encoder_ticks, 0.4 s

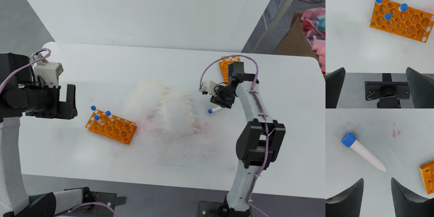R joints 0 130 113 -61 -10 -77, 483 -285 71, 20 18 -96, 96 -22 16, 40. L joints 11 85 111 -88 4 11, 270 326 322, 48 2 -88, 0 -100 -3, 87. Camera 48 -17 854, 43 3 -90, 8 -100 1
2049,3525,3330,1352,1934,1167,40,2175,3010,3312,1048,2095,2168,87

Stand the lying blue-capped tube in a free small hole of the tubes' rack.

2106,3532,3342,1290,2051,980,41,2175,3010,3312,1048,2095,2168,87
